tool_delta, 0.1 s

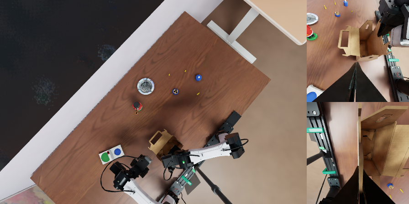R 125 1185 -151, -4 100 -4, -75 0 66, 3. L -41 1146 -179, 58 69 44, 71 -17 -68, 0. Camera 1345, -1 99 13, 100 1 0

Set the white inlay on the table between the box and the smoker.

R502499501501500498527 L495495498504500490515
